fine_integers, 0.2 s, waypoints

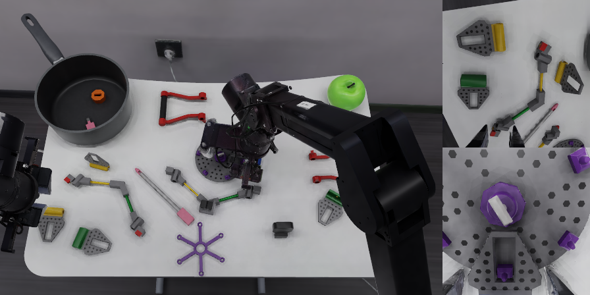R 371 -80 17, 2 9 -100, 98 -20 0, 59. L 242 272 154, 21 -4 -98, 97 -14 21, 15. Camera 19 -13 841, 42 -2 -91, 0 -100 2
37124,-7981,1728,-23842,-19458,-1131,5910,24217,27156,15365,22461,19414,1945,1514

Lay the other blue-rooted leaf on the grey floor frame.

37169,-8207,3363,-23911,-19353,-1110,5815,24213,27184,15380,22466,19419,1952,1636
